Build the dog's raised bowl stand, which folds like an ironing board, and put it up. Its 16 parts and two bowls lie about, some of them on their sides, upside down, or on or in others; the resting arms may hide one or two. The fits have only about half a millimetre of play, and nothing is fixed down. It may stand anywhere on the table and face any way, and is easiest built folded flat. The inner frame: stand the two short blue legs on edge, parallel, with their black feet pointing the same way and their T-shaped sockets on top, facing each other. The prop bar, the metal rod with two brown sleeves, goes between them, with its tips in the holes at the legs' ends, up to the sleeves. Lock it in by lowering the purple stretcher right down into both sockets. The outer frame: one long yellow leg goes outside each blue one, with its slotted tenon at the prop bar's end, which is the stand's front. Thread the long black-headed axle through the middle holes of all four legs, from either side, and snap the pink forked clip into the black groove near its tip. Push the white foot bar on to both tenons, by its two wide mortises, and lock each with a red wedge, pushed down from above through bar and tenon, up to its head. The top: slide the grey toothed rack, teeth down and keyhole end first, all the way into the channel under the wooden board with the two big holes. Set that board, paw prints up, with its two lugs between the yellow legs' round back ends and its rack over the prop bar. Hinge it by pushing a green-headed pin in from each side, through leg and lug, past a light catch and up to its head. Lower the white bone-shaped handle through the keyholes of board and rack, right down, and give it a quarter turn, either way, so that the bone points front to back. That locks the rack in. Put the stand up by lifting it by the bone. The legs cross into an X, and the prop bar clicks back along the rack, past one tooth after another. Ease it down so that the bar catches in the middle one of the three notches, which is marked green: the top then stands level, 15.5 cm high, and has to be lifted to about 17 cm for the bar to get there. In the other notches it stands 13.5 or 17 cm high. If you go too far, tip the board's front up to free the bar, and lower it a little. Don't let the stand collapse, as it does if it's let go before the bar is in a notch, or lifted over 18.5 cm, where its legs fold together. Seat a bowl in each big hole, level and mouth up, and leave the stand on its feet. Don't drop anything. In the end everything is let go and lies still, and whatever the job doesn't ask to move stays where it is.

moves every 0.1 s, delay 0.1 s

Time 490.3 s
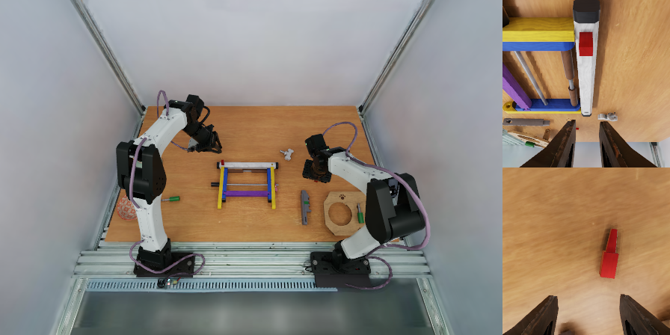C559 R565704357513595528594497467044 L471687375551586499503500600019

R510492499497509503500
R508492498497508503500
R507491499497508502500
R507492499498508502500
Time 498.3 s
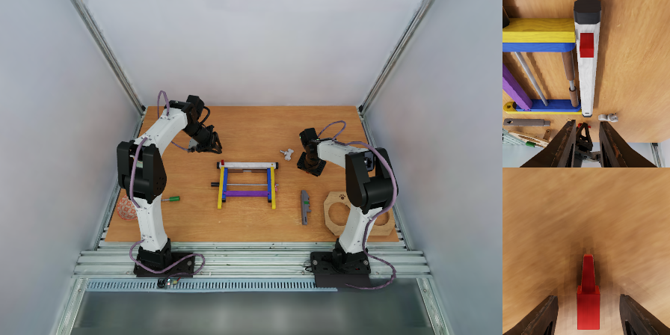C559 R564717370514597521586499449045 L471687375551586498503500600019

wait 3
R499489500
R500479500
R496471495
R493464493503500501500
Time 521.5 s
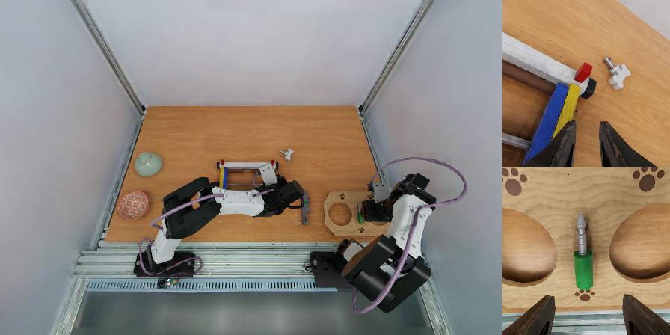C559 R604695313502598520600498496048 L524697355509549587586453518019

R497496501
R498498500
hold
hold
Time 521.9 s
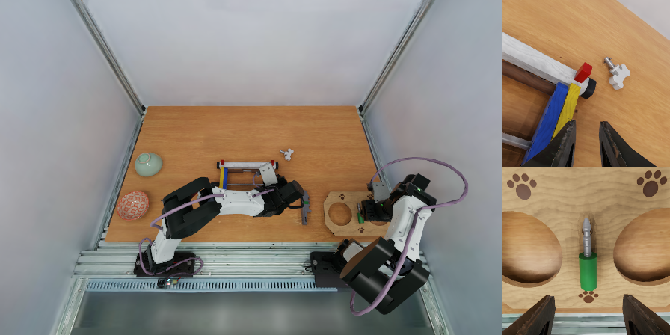C559 R603695313501598521600500497048 L524697355509549587586453518019

R501498501
R502498501
R502498501
R502498501
R502498501
R502498501
R502498501
R502498501
R502498501
hold
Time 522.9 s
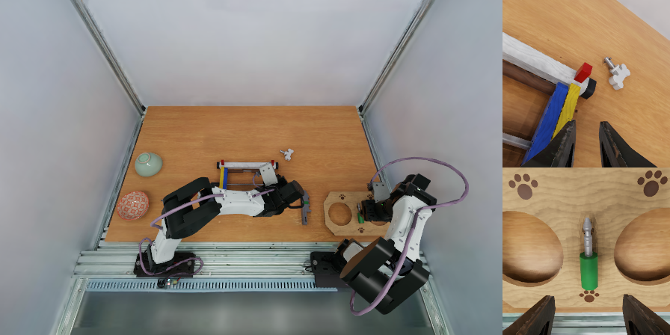C559 R604694313501598521600500497048 L524697355509549587586453518019

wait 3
R500512503500498500500
R499522505500497500500
R499525506500497500500
R498530505499497500500
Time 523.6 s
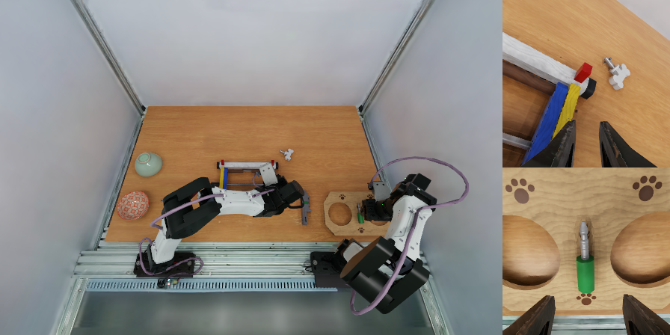C559 R604695314502598522600499497048 L524697355509549587586453518019

R498528506500497500500
R499526507
R499523506
R499519505
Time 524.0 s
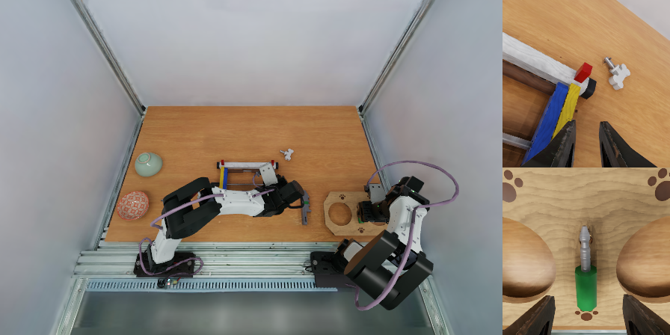C559 R604701314501598521600500498048 L524697355509549587586453518019

R498518504
R497519503
R496520503
R496520502
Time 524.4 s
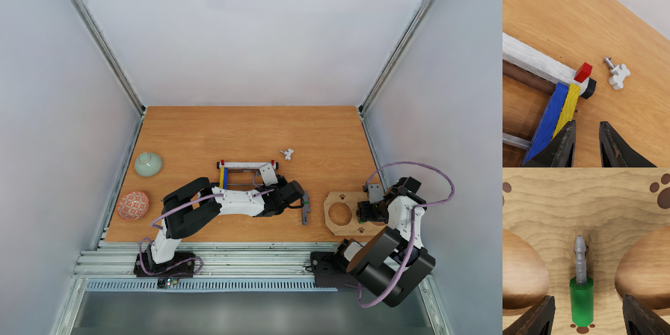C559 R605704316501597522600499499048 L524697355509549587586453518019

R496517502
R496513500
R496511500
R495510499
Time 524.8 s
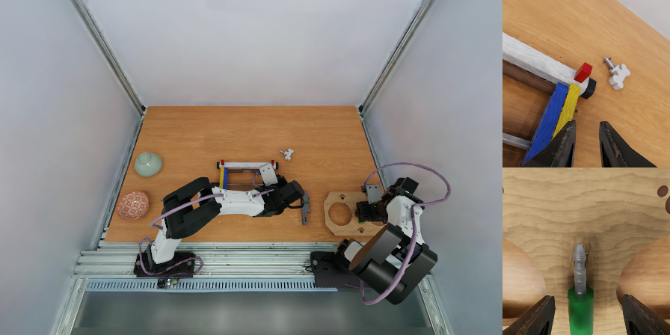C559 R605706317502597523600498500048 L524697355509549587586453518019

R495511498
R494511498
R495509498
R498505499
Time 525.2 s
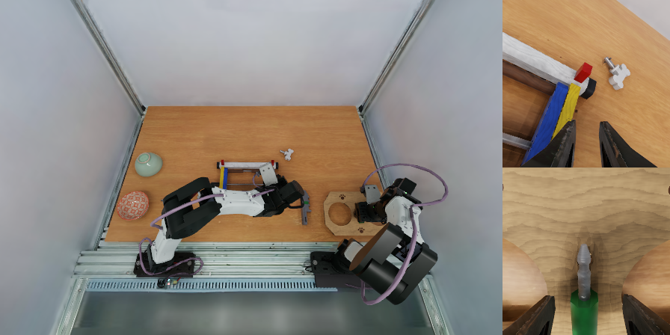C559 R604708316501598522600499501048 L524697355509549587586453518019

hold
hold
hold
hold
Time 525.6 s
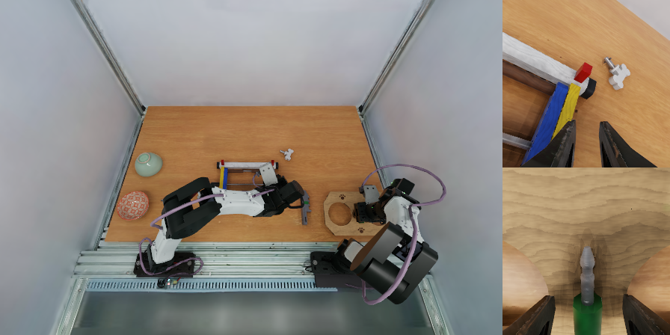C559 R604708317501597522600499500048 L524697355509549587586453518019

hold
R500500499499500500460
R499500499499500500460
R499500499499500500467
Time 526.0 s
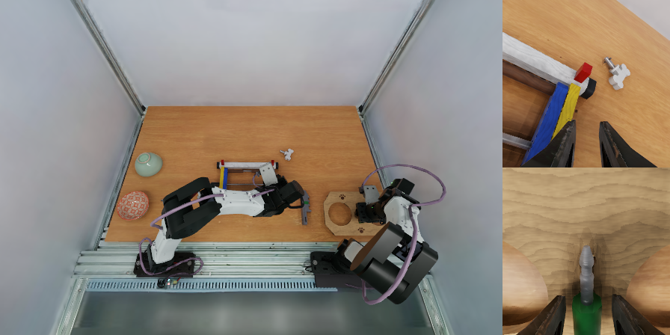C559 R604709316501598522600499500017 L524697355509549587586453518019

R499500499500500500484
R499500500500499500484
R499500500500499500484
R499487500
R499476500
R492467510500498500490
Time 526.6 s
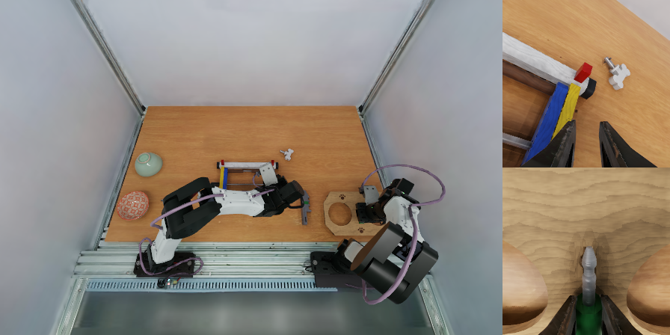C559 R603708315500598520600500500017 L524697355509549587586453518019

R488460523500497499490
R485464526
R482472527498499500490
R481479527496500500490
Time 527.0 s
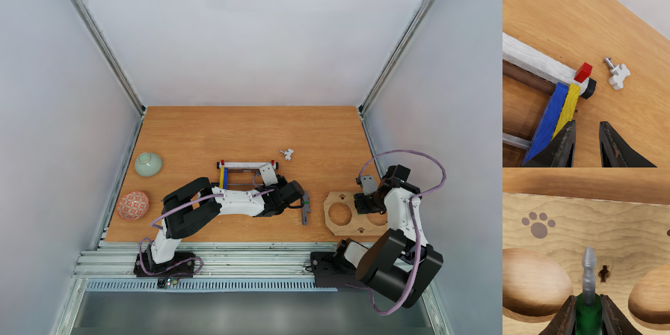C559 R599699323500598521600498507017 L524697355509549587586453518019

R479481532495499500490
R485483527497501499490
R486483529497501499490
R485483530497501499490
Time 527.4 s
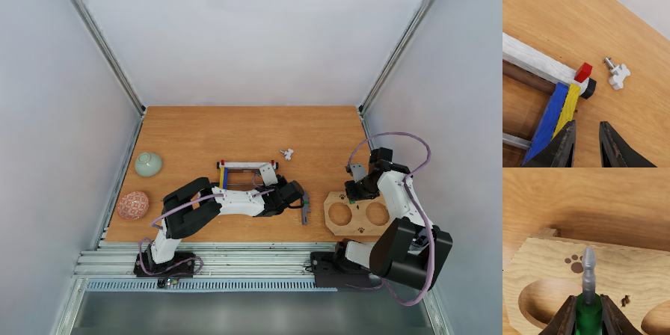C559 R592695332499599516599499511017 L524697355509549587586453518019

R481481536497499499490
R485484530
R487487530498499499490
R488489532497499498490
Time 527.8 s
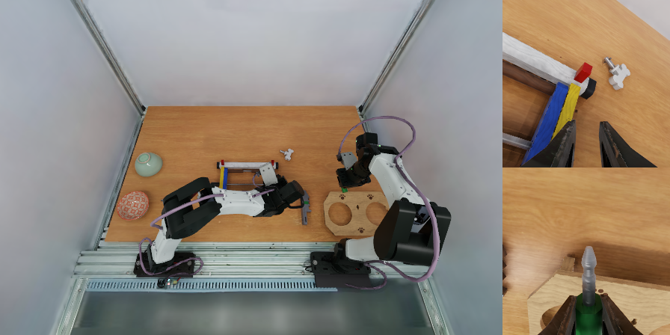C559 R586693341498599513599499515017 L524697355509549587586453518019

R485490541497497498490
R488491533498498498490
R493496532498498499490
R496500533498498498490
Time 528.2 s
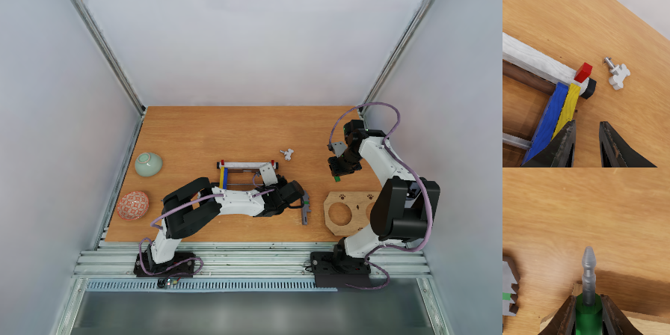C559 R581692352499600510598499519017 L524697355509549587586453518019

R496503542498496498490
R496503535498496498490
R498505533498496499490
R501507533498495499490
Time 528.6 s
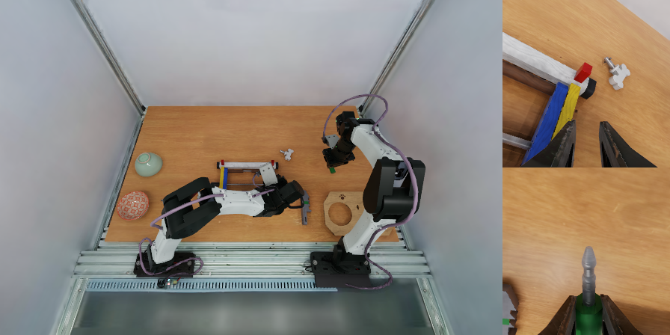C559 R580696364499600506597499522017 L524697355509549587586453518019

R502511540498494498490
R502510532498494498490
R503513530498493498490
R502513530498492498490
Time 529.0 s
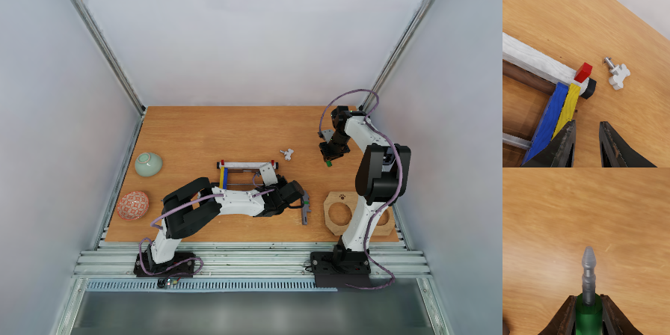C559 R580701373500600503597500524017 L524697355509549587586453518019

R503514535498491498490
R502512527498492499490
R502513516498494499490
R502511510499495499490
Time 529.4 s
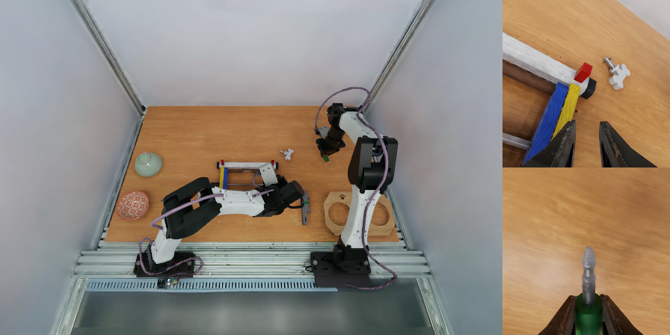C559 R581709383500600501596500529017 L524697355509549587586453518019

R502509511500496499490
R502509512501496499490
R502505510502497499490
R502503510503497499490
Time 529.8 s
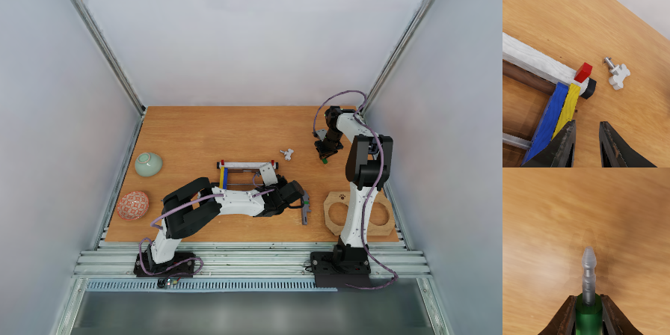C559 R581713383500600498595501530017 L524697355509549587586453518019

R502502510503497499490
R502505509503497499490
R502505507502497499490
R501507506502497499490
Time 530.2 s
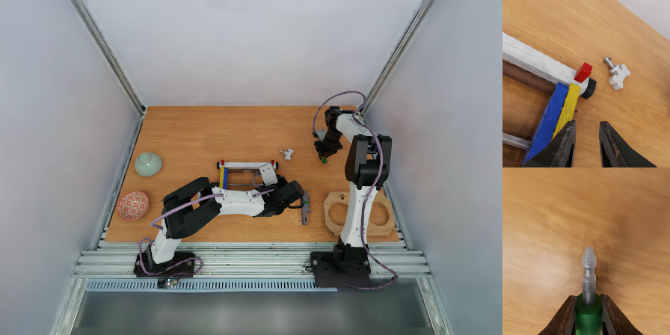C559 R581714385500600499595500530017 L524697355509549587586453518019

R501508504501497499490
R501510502
R501509501
R501507500
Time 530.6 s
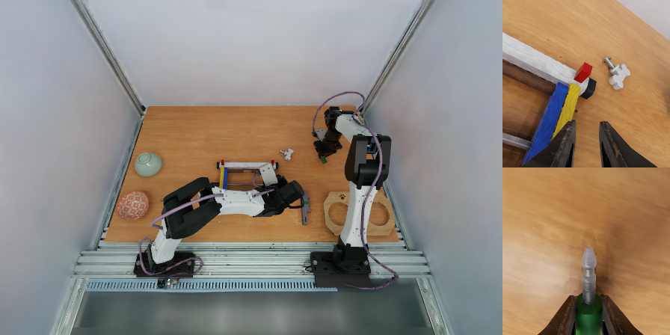C559 R581716386500600500595500530017 L524697355509549587586453518019

R501504501
R501503501
R501503500
R501503500
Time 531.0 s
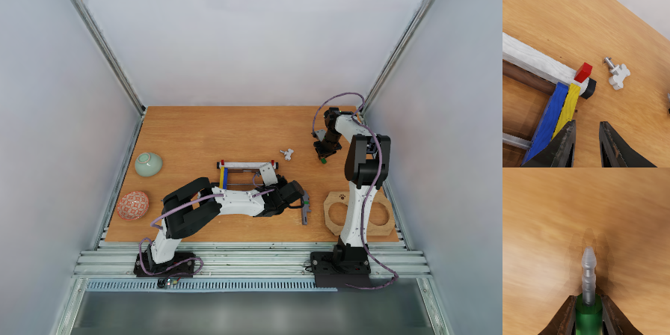C559 R581716386500600501595500531017 L524697355509549587586453518019

R501503500
R501503500
R501502499
hold
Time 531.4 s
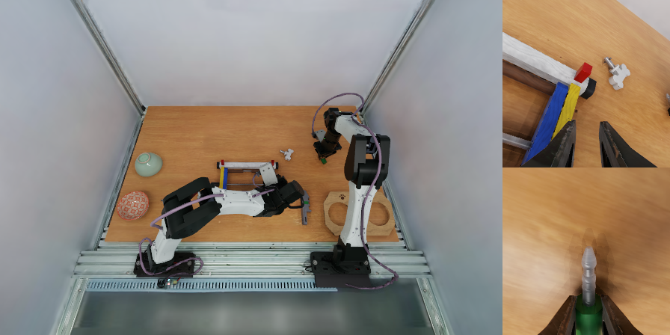C559 R581717386501600500594499533017 L524697355509549587586453518019

hold
hold
R500500500500501500533
R500500500500501500533
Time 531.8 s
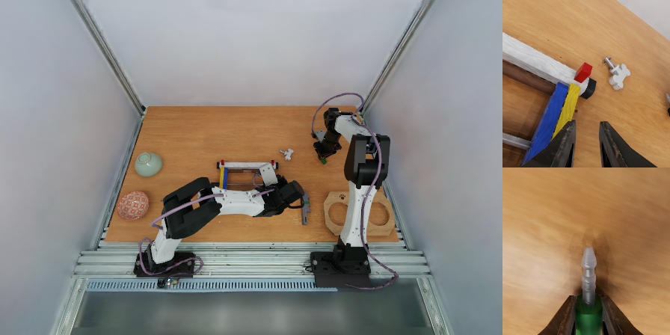C559 R581717386501600500594499533020 L524697355509549587586453518019

R500500500500501500529
hold
hold
hold
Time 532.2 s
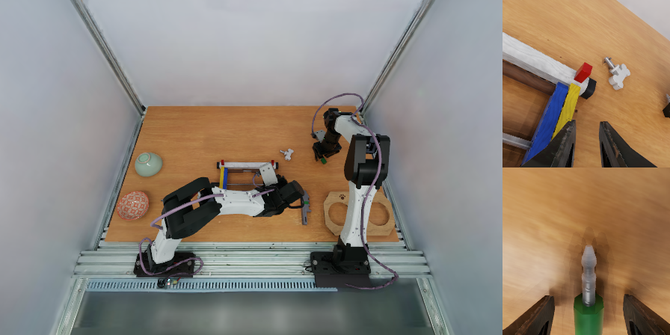C559 R581717386501600500594499533049 L524697355509549587586453518019

hold
R500489500 L496499498505505504507
R500477500 L492498496509511507507
R496467490 L487497495513516511514
R493458482502502501500 L485488496516518512509
R488459470504504503493 L495473499517519507514
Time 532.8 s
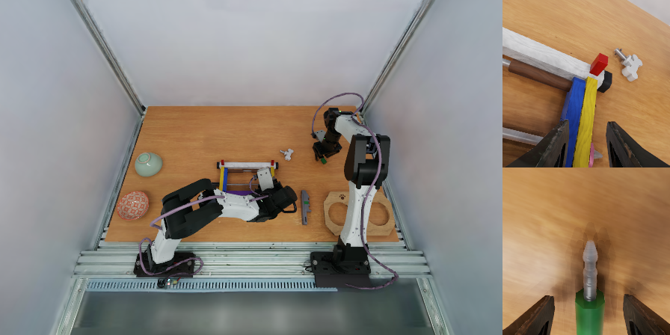C559 R581716385501600499594499533049 L519703353512547588592462508031

R484460460506507504493 L502466500516518504508
R482466458508509505495 L503468500515517503505
R485475476509508504500 L502474501511513502500
R484481480510508505500 L499479500510512502500
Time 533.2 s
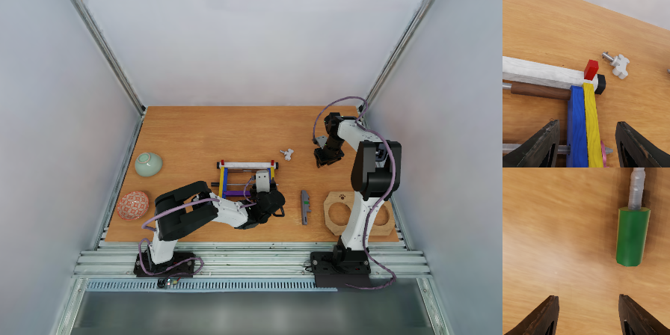C559 R577709370500600498596500529043 L518700352523537590595470489042

R483485479510509505500 L498480500510513503500
R481486468510510506500 L496480498511514504500
R484482478510508506500 L497480499510512502500
R483480482511509506500 L499479499510513502500
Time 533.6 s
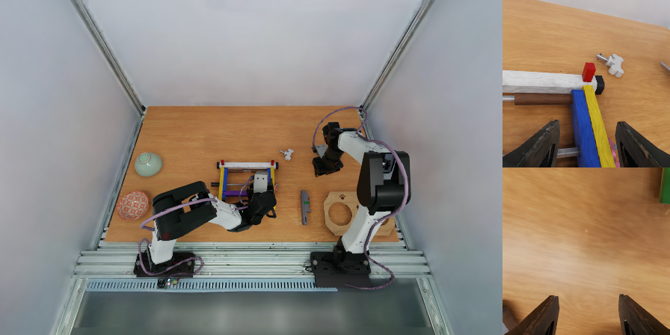C559 R573708357498600501597501523043 L516700351530532590595478476042

R483483481511509507500 L499478498511514502500
R481488468509510507500 L497479497512515503500
R483487475508508506500 L498479497510512502500
R483485478509509506500 L499478497510513502500
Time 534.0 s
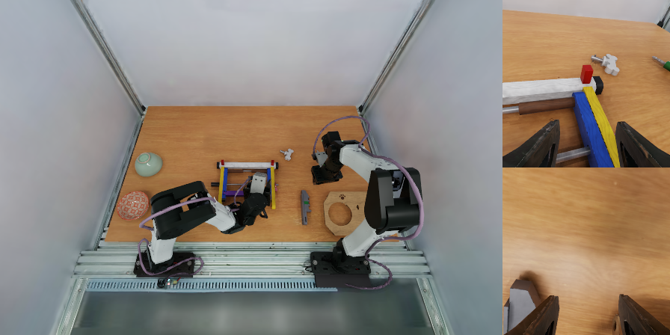C559 R569706347496600507599503517043 L514699351538528588593486465042

R483487478510510507500 L500477496511514502500
R481490467509510507500 L497478495512515503500
R484489475507509506500 L498480496511513502500
R483488477508509507500 L499479495511514502500
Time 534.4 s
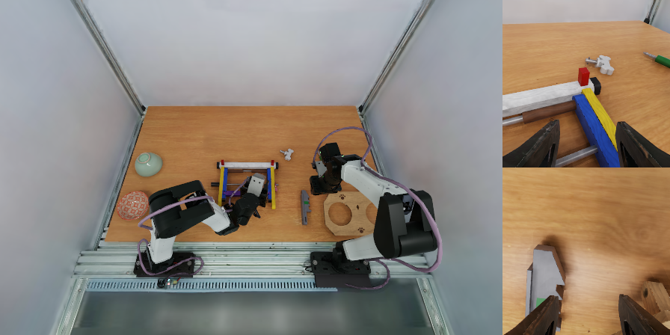C559 R564705336494599513599505511043 L512698350545525586589494455042

R483490475507510507500 L499478495512515502500
R482494463506511507500 L497479494512516503500
R486491472506510506500 L498479495511513502500
R487491473505511506500 L499477494512514502500
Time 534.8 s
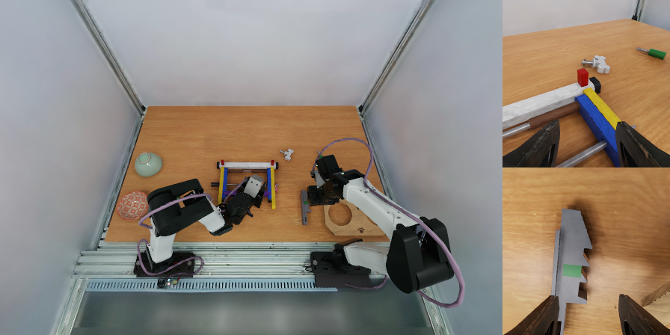C559 R559704328490598519599509507043 L511698349551523583585501447042

R488494469503512505500 L500476493512515502500
R487497459503512504500 L497478492513516503500
R492496466502511503500 L498479493511514502500
R500497481501511502500 L498478491514517503500
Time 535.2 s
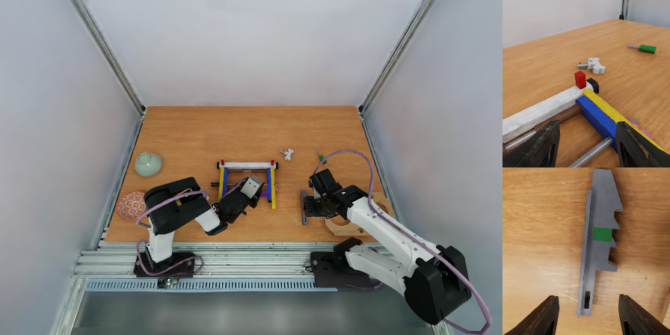C559 R553701317485596526599514503043 L509696349559520578578511439042

R506499494499510500500 L496477489516520505500
R507502498499508499500 L493477488518523507500
R505502498499505499500 L493476486520525508500
R505501498499504499500 L496474484521527508500
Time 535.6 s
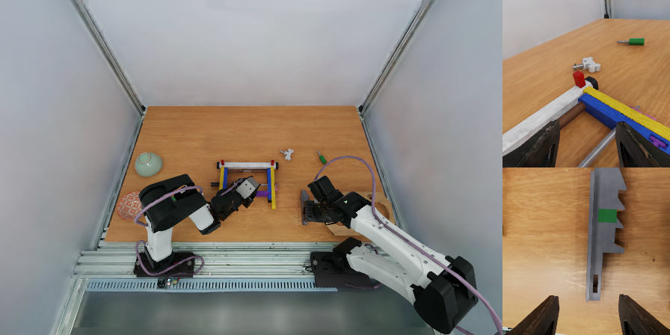C559 R553701316486595526599515497043 L505696348568519571567523429042

R504500499500503499500 L497475482521528508500
R503500499 L496477480521529509500
R502500499 L496479479521529510500
L495482477521529511500
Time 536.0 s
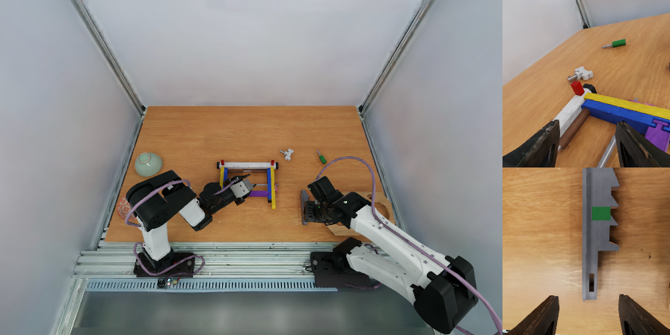C559 R554702315488596526599514494043 L503692348578516560551538423042

L495488476520529512500
L493493474518529514500
L492497474517529514500
L492497474517529514500
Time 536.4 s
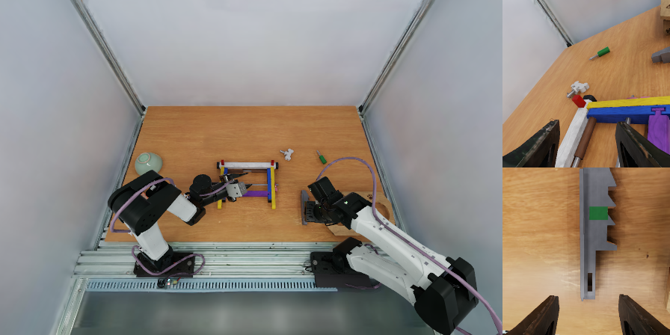C559 R554701315488596527599514494043 L499688345588517544527557423042

L492497475517529514500
L493497476517529514500
L493494477517529513500
L492495478515528512500
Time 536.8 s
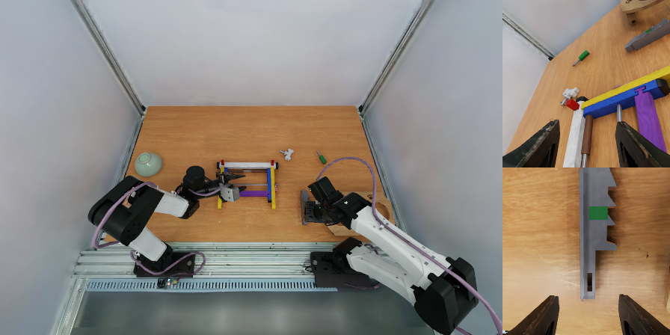C559 R554701315488596527599514494043 L496686342593523528503571430042

L492499477512526511500
L492501477509523510500
L492501477508521509500
L491499478508521508500
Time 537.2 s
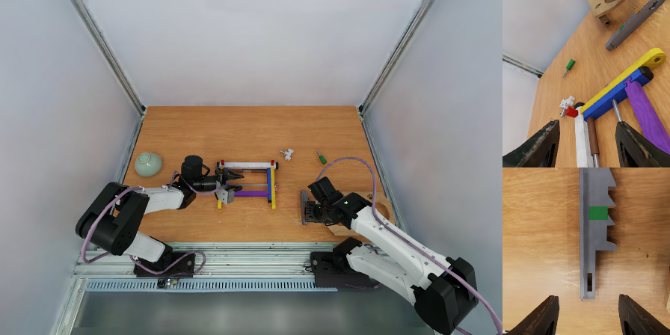C559 R554701315488596527599514494043 L494686340593532515482578440042

L491496480509520507500
L493495481506517504500
L495496481502513501500
L497495482500510498500
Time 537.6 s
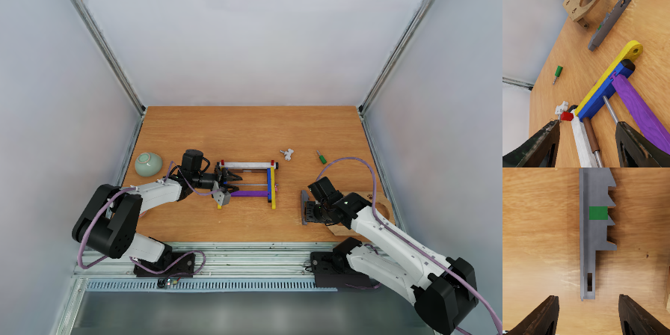C559 R554701315488596527599514494043 L492687338592540507469581450042

L499493486499507497500
L500490489500506496500
L500489491499505495500
L501489492500505495500
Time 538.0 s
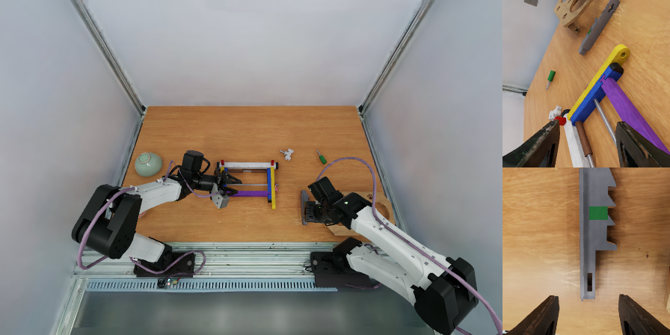C559 R554701315488596527599514494043 L491688336592540503467580450042

L501491494499504496500
L501495496499503498500
L501497498
hold
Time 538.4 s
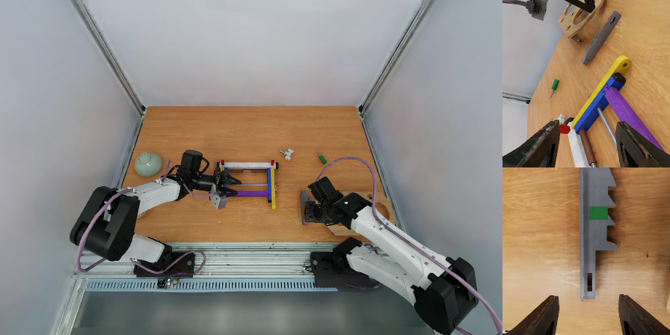C559 R554701315488596527599514494043 L491685335593537500468581451042

hold
hold
hold
R497511504
R495520506
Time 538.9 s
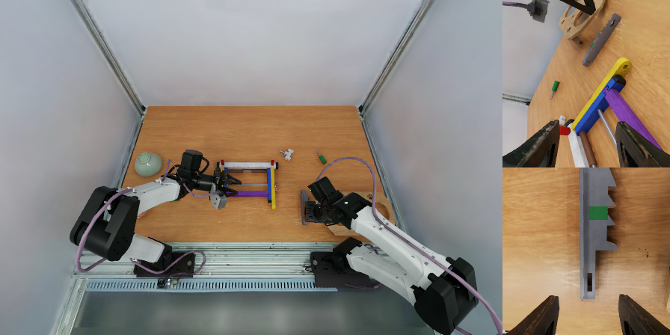C559 R554702315488596526599514494043 L491685334593537499468581451042

R494521508
R492519511
R490514514503501502500
R490512514504501503500
